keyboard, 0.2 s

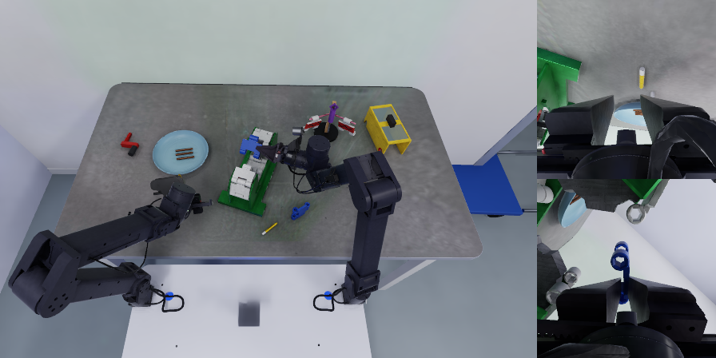R -12 753 572, -95 -1 31, -20 -75 -63, 6. L -229 861 442, 5 74 68, -99 13 -7, 29. Camera 928, 2 85 52, 100 -2 0

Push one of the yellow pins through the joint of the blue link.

R> d2 f5 i2 l1 x6 L> a2 f7 s2 q1 j2 x1
